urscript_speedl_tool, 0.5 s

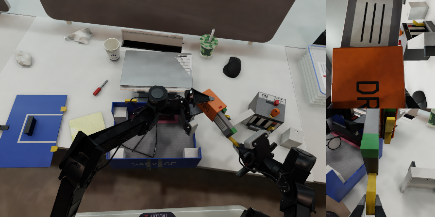R 273 677 245, -51 48 71, 82 1 58, 10. L 181 641 385, 100 0 9, 0 100 -1, 68. Camera 850, 3 87 49, 100 -4 0

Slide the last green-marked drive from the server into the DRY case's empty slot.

speedl(in_tool([0.018, 0.001, -0.004, 0.01, -0.10, 0.01]), a=5) # right
rq_move(255) # right
speedl(in_tool([0.002, -0.002, 0.001, 0.00, 0.02, 0.00]), a=5) # left
rq_move(177) # left
